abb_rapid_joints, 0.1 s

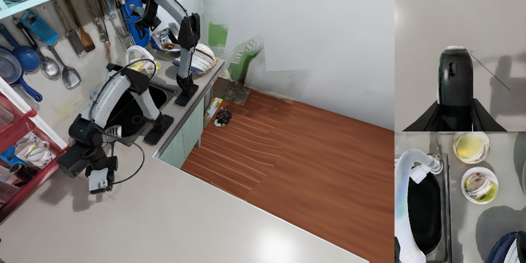R joints -13 79 101 -87 -5 -11, 269 -202 453, 44 -1 -90, -1 -100 0, 98. L joints 93 100 83 -63 -5 -39, -34 517 270, -10 18 -98, 74 68 4, 25. Camera -467 617 962, 27 -53 -80, -89 -46 0
T_ROB_R: MoveAbsJ [-13.0,78.5,101.4,-87.5,-5.3,-11.3], vmax, fine, tool0;
T_ROB_R: g_MoveTo 98.2;
T_ROB_L: MoveAbsJ [93.0,100.0,83.1,-62.6,-5.5,-39.5], vmax, fine, tool0;
T_ROB_L: g_MoveTo 24.6;

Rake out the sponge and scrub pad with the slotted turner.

T_ROB_L: MoveAbsJ [89.4,94.4,75.6,-62.3,-6.9,-36.8], vmax, fine, tool0;
T_ROB_L: g_MoveTo 0.0;
